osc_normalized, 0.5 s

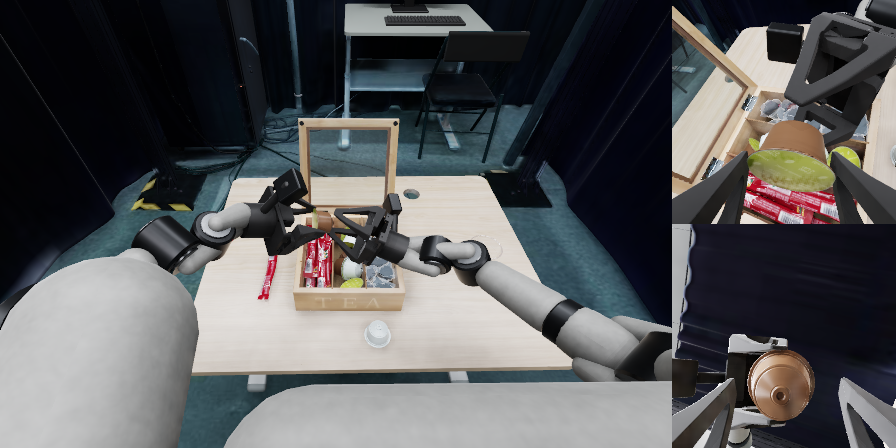R 498 59 207, 29 92 26, 23 20 -95, 66. L 487 100 224, 41 -80 -44, -91 -32 -25, 52. Base. Camera 64 62 653, 70 0 -72, -1 -100 0

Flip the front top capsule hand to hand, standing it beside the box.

[-0.010, 0.067, 0.016, -0.002, -0.002, -0.004, -0.48, 0.000, 0.000, 0.000, 0.000, 0.000, 0.000, -0.03, 0.000, 0.000, 0.000]
